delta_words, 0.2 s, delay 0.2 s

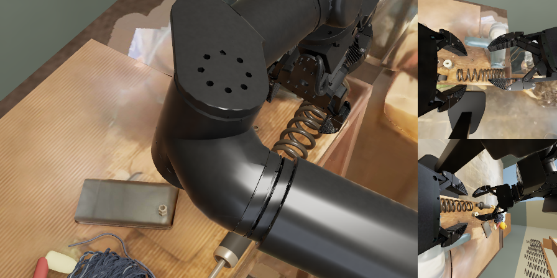R 168 742 755, -44 50 -75, -86 3 52, 83. L 139 773 684, -3 94 33, 84 20 -50, 85. Camera 885, 0 78 63, 100 0 0

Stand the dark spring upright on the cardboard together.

R right 14 down 2 away 11 tipaway 0 open 1 L right 11 down 5 away 10 tipaway 0 open 1
